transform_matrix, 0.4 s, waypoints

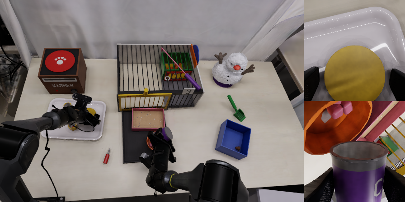R 266 -138 91, 84 -22 -49, 50 64 58, 58. L 388 199 21, 43 -15 -89, -34 -94 -1, 87. Camera 3 3 867, 48 -11 -87, -3 -99 10
right matrix: -0.184 0.504 0.844 0.266 0.733 0.642 -0.223 -0.138 -0.655 0.578 -0.488 0.091; gripper: 0.058
left matrix: 0.836 -0.344 0.428 0.388 -0.311 -0.939 -0.148 0.199 0.453 -0.010 -0.891 0.021; gripper: 0.087

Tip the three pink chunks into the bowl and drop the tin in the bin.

right matrix: -0.174 0.507 0.844 0.266 0.727 0.645 -0.237 -0.141 -0.665 0.572 -0.480 0.091; gripper: 0.017
left matrix: 0.834 -0.347 0.428 0.387 -0.313 -0.938 -0.150 0.199 0.453 -0.009 -0.891 0.023; gripper: 0.088
